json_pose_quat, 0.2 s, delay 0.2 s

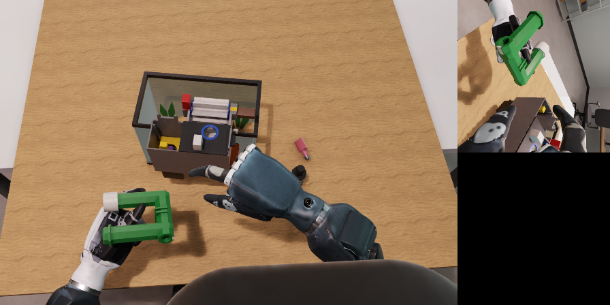R 356 65 294, 28 80 -54, 44 39 81, 42, tips 11 89 175, 12 146 182, -3 97 122, -22 100 124, -41 101 123. L 362 161 235, 31 -76 57, 93 13 -33, 23, tips -10 97 174, -10 140 186, 4 98 123, 23 100 124, 41 103 123. Camera 109 34 886, 45 -2 -89, -5 -100 0
{"right": {"position": [0.356, 0.065, 0.294], "rotation": [0.010, 0.270, 0.834, 0.482], "gripper": 0.042, "thumb": [0.011, 0.089, 0.175], "index": [0.012, 0.146, 0.182], "middle": [-0.003, 0.097, 0.122], "ring": [-0.022, 0.100, 0.124], "little": [-0.041, 0.101, 0.123]}, "left": {"position": [0.362, 0.161, 0.235], "rotation": [0.617, 0.176, 0.431, -0.635], "gripper": 0.023, "thumb": [-0.010, 0.097, 0.174], "index": [-0.010, 0.140, 0.186], "middle": [0.004, 0.098, 0.123], "ring": [0.023, 0.100, 0.124], "little": [0.041, 0.103, 0.123]}}

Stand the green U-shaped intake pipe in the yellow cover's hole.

{"right": {"position": [0.356, 0.065, 0.293], "gripper": 0.039, "thumb": [0.011, 0.088, 0.175]}, "left": {"position": [0.362, 0.140, 0.248], "rotation": [0.666, 0.028, 0.393, -0.634], "gripper": 0.000}}
